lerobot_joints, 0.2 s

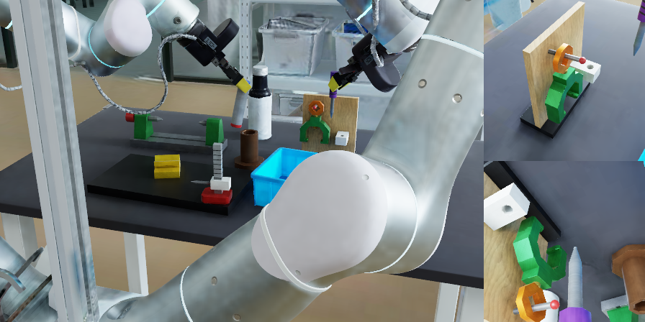R joints 50 -30 -42 108 21 60 112, 696 -232 218, 37 62 -69, -86 51 0, 16. L joints -10 -49 2 96 17 71 44, 681 -24 205, 33 -61 -73, -88 -48 1, 26. Camera -563 -394 560, 88 27 -39, 29 -96 -1
{"right_j1.pos": 49.9, "right_j2.pos": -29.7, "right_j3.pos": -41.8, "right_j4.pos": 107.9, "right_j5.pos": 20.5, "right_j6.pos": 59.6, "right_j7.pos": 112.2, "right_grip.pos": 19, "left_j1.pos": -9.7, "left_j2.pos": -48.8, "left_j3.pos": 2.3, "left_j4.pos": 96.1, "left_j5.pos": 16.6, "left_j6.pos": 71.5, "left_j7.pos": 44.2, "left_grip.pos": 31}

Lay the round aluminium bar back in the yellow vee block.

{"right_j1.pos": 49.9, "right_j2.pos": -29.7, "right_j3.pos": -41.8, "right_j4.pos": 107.9, "right_j5.pos": 20.5, "right_j6.pos": 59.6, "right_j7.pos": 112.2, "right_grip.pos": 0, "left_j1.pos": -19.0, "left_j2.pos": -47.4, "left_j3.pos": 11.1, "left_j4.pos": 92.2, "left_j5.pos": 20.3, "left_j6.pos": 60.3, "left_j7.pos": 38.6, "left_grip.pos": 0}
